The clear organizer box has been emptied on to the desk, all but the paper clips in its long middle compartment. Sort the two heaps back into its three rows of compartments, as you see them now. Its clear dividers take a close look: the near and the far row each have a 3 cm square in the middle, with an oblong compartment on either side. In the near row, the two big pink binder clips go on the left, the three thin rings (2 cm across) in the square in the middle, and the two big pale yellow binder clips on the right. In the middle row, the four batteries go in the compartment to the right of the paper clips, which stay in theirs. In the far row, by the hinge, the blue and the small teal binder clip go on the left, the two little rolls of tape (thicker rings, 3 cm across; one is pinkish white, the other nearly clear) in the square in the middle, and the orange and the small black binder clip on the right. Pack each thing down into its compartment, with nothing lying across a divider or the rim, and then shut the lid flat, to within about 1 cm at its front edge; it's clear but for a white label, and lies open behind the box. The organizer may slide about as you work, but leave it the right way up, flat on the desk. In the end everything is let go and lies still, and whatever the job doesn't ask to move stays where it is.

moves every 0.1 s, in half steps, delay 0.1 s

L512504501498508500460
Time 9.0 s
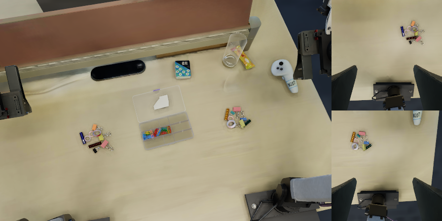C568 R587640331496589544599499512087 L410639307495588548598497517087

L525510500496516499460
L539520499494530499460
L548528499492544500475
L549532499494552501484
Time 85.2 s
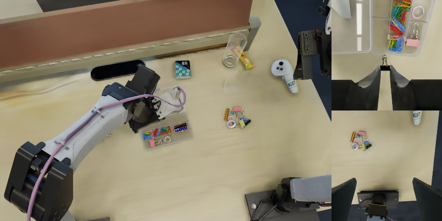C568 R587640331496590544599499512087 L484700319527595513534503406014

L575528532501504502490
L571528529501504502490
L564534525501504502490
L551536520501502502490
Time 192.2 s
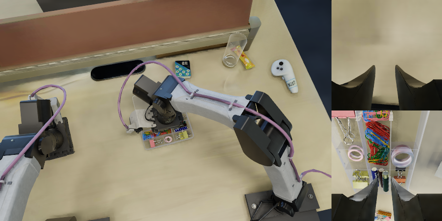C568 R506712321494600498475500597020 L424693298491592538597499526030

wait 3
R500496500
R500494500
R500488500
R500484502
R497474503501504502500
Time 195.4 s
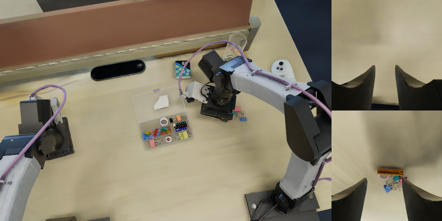C568 R548711331497600499522502598054 L424693298491592538597499526030

R510496509503510503500
R510494509503508503500
R508492508503508503500
R508492508503508503500
R508492508503508503500
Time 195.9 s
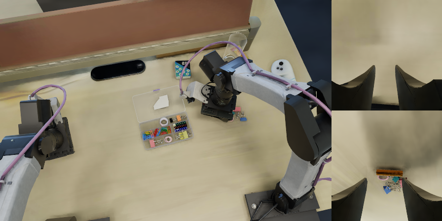C568 R548711332497600499523502597054 L424693298491592538597499526030

R506492508503506503500
R503492507
R499492504
R499492504
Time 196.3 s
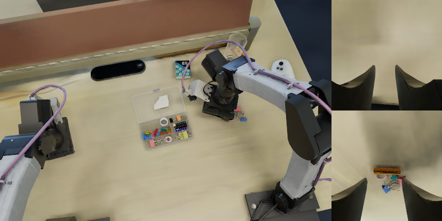C568 R550711332497600499526501597054 L424693298491592538597499526030

R500494502
R500496502
hold
hold
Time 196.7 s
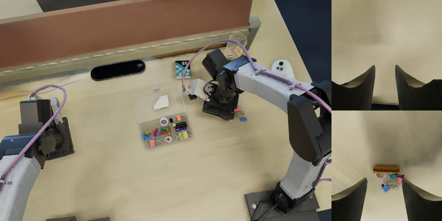C568 R550710333496600501526500596054 L424693298491592538597499526030

hold
R500500502
R499500506
R499500506
R499500506
R499500506
R499500506
R497500505
R497500503
R497506503
R498514501
R498524501
R501534496
R505540489495500497500
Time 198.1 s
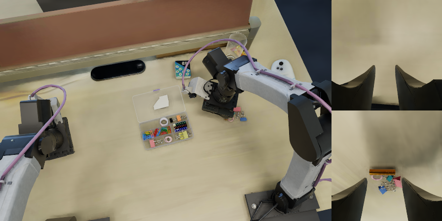C568 R549711335494600504527498596054 L424693298491592538597499526030

R508544483493500494500
R508538485491500494500
R508530485491500494500
R505524487493500496500
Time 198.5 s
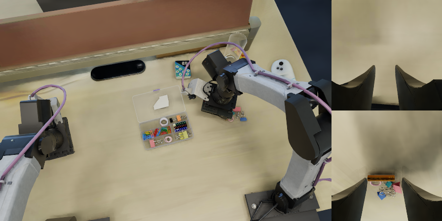C568 R549714335494600504527498596054 L424693298491592538597499526030

R505522489493500496500
R505522489493500496500
R505522489493500496500
R505522489493500496500
R504516491495500497500
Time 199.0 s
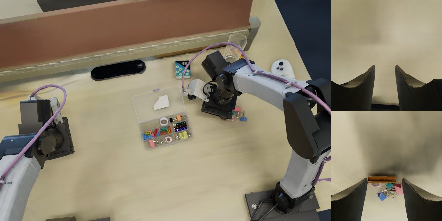C568 R549715335495600503527499596054 L424693298491592538597499526030

R502510492497500497481
R501506494498500500481
R501504496498500500489
R501504496498500500492
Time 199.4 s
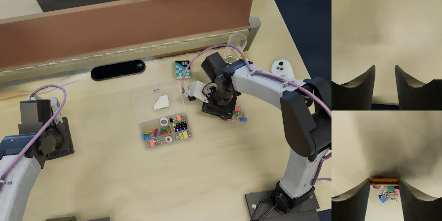C568 R549716334496600501527500596044 L424693298491592538597499526030

R501504496500500500492
R501504496500500500491
R501500496
R501498496
R501492496
R501486496
R501472496
R500460498
R497438503
R490416516507500504490
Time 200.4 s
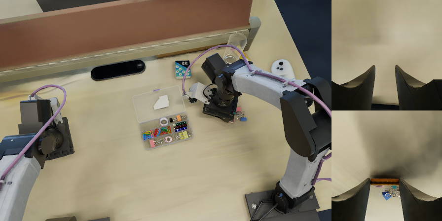C568 R551715331498600497527503596044 L424693298491592538597499526030

R483408527513500507490
R480412532518500510490
R483432527517500508490
R487450522513500507490
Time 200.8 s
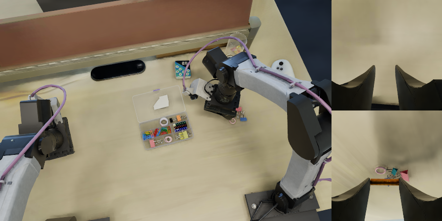C568 R551708331499600496527504596044 L424693298491592538597499526030

R487458520513500507490
R488460518511498507490
R488462518511498507490
R488460518513498507490
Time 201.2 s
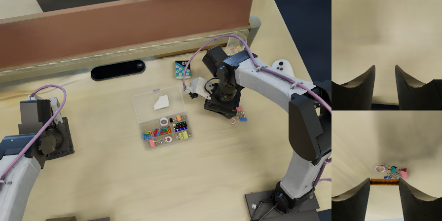C568 R550707332499600496527504596044 L424693298491592538597499526030

R490466516511500507490
R493478511507500504490
R497492503
hold
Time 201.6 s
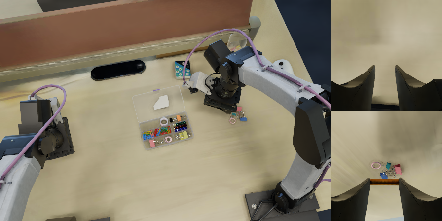C568 R549702334496600502527499596044 L424693298491592538597499526030

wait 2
R491500496500506500490
R479498493500514502490
R460496488501528504490
R442496484501538506490
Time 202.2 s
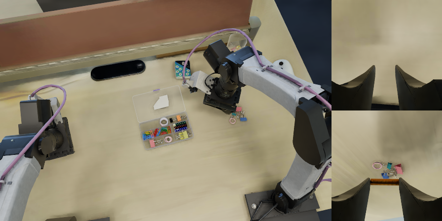C568 R548702334495600502531499595044 L424693298491592538597499526030

R433498480501546506490
R433502480501552506490
R431508480501554504490
R430514482501556504490
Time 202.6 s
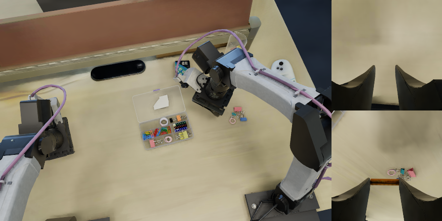C568 R539699331493600505549499587044 L424693298491592538597499526030

R430518482501556504490
R432524482501558504490
R434528482501558502490
R432528482501558502490
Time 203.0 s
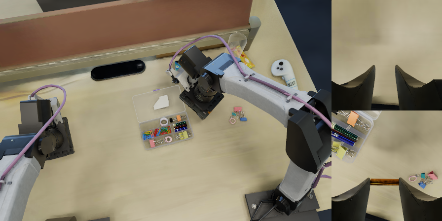C568 R529699328491599510567499574044 L424693298491592538597499526030

R434532482502558500490
R436534483502556500490
R455530491500542498490
R463534493502538499490
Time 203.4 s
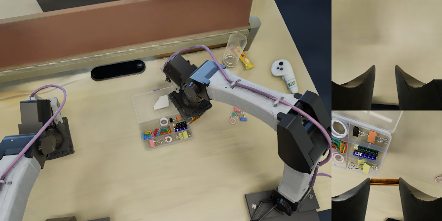C568 R518701325492599514585499552044 L424693298491592538597499526030

R466536496502536499490
R466538494502532499490
R473538494501526496490
R482538500501520496490
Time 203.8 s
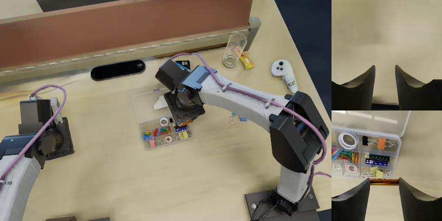C568 R513703323493598517593500538044 L424693298491592538597499526030

R487538501503516497490
R491540502503514497490
R495544497499510496490
R502550492497510493490
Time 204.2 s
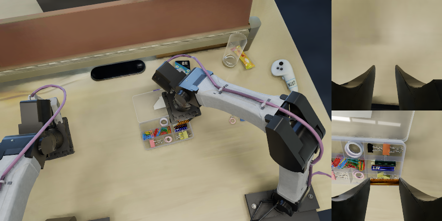C568 R510704325493598520595501530044 L424693298491592538597499526030

R505554489496508491490
R507550487496506489490
R509544488496504491490
R509540488496502491490
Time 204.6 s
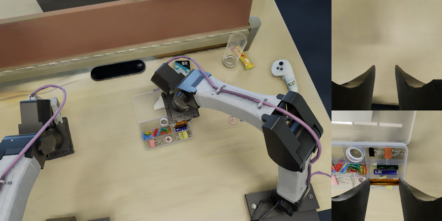C568 R509706325493598521596501526044 L424693298491592538597499526030

R509540488496500491490
R509538490496500491490
R509538490496500491490
R509532490496500491490
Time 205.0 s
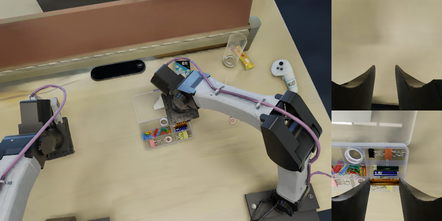C568 R510708324494598520597500526044 L424693298491592538597499526030

R505518495
R502506499
hold
hold
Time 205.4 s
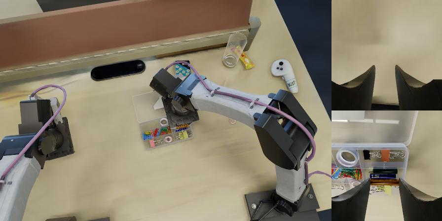C568 R511711323497598519597498526044 L424693298491592538597499526030

hold
hold
R500500500500500502514
R500500500500500502510
R500498500500500500506
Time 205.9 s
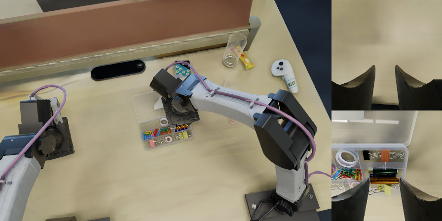C568 R511711323497598519597498526051 L424693298491592538597499526030

hold
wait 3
R498494501
R498492501
R498486501
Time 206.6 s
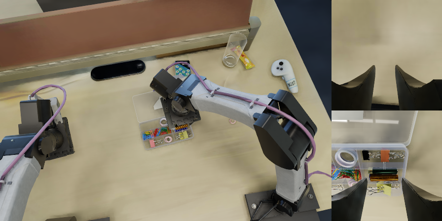C568 R511711323498598519597497526054 L424693298491592538597499526030

R495480503
R498468508501502502500
R501460513503504505500
R527454523505508505500
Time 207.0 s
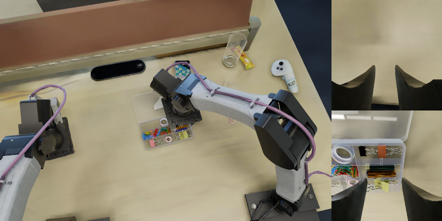C568 R512710322500599517596496526054 L424693298491592538597499526030

R550450532506512508500
R546452533508510508500
R561462531507510506500
R572476527503506503500
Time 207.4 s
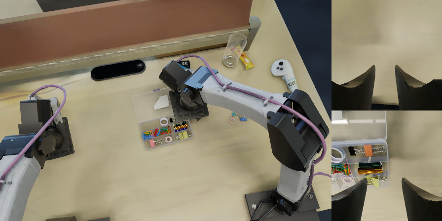C568 R517705326499598519598497520054 L424693298491592538597499526030

R585478532503506503500
R588476537505506503482
R584478534505504505482
R582482534505502505490
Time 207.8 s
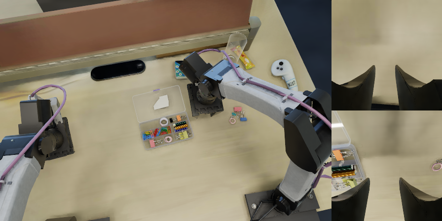C568 R531704330501598519599496513041 L424693298491592538597499526030

R583488532505502505500
R583490530503500505500
R583490530503500505500
R578494529505500505500
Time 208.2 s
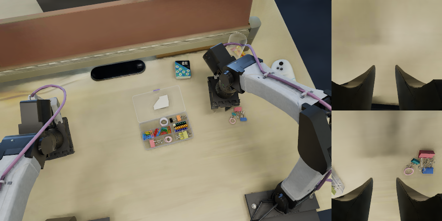C568 R545704336502598520600497508036 L424693298491592538597499526030

R566498524505500503500
R554500517
R544498514503498503500
R536496513503498505500
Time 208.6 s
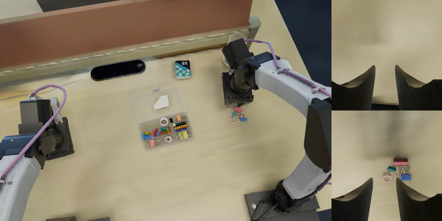C568 R555706339503598520600496505036 L424693298491592538597499526030

R524502510505498505500
R515506506503498505500
R512508501
R512510503
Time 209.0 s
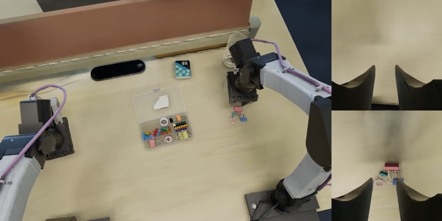C568 R558707341502598521600497504036 L424693298491592538597499526030

R512514501501500502500
R513516499
R511514498
R511510498
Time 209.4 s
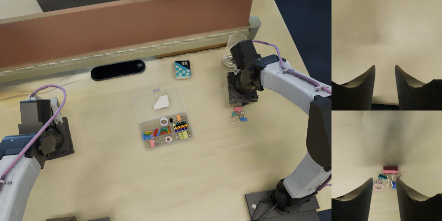C568 R559709341502597523600498504036 L424693298491592538597499526030

R511508498
R509506498
R509506498
R509506498
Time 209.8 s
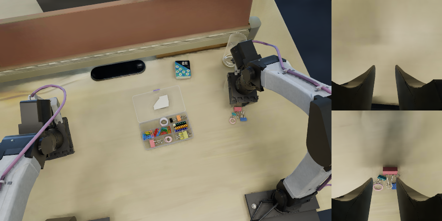C568 R559709341502597523600498503036 L424693298491592538597499526030

R507506497
R502502499
hold
hold
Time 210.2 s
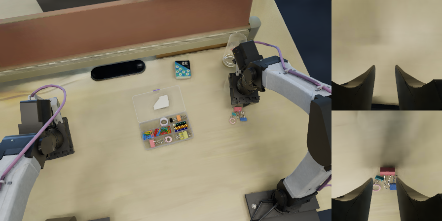C568 R560710341501598522600498504036 L424693298491592538597499526030

hold
hold
R505500503502502500500
R511500507501504502500
R511500505
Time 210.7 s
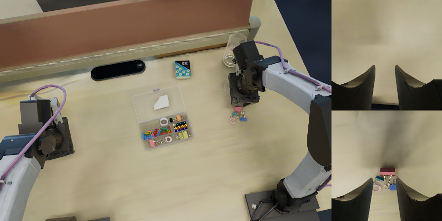C568 R560710342501597522600499503036 L424693298491592538597499526030

R506500501
hold
hold
hold
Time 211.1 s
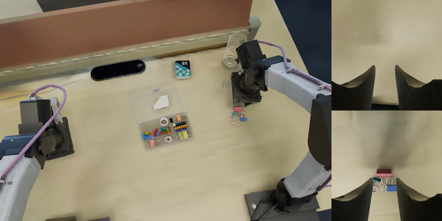C568 R562710342500597522600499502036 L424693298491592538597499526030

hold
R499506498
R499512498
R501520496
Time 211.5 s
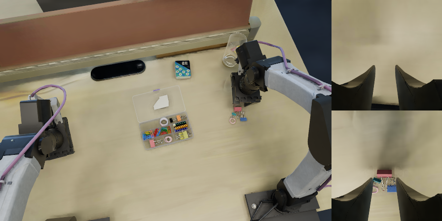C568 R562711342500597523600499502036 L424693298491592538597499526030

R501526496
R499528496
R499528496
R499520498
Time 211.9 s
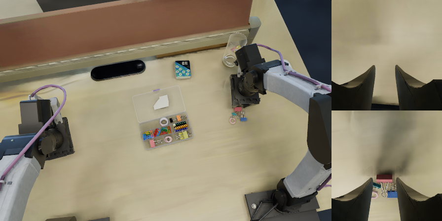C568 R562714342500597524600500502036 L424693298491592538597499526030

R499512498
R498506500
R498506500
R498504500
hold
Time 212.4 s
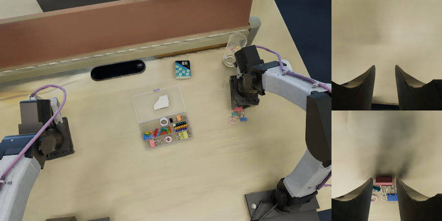C568 R562715342500597523600499502036 L424693298491592538597499526030

hold
hold
R498500501500500500480
R498498501500500500480
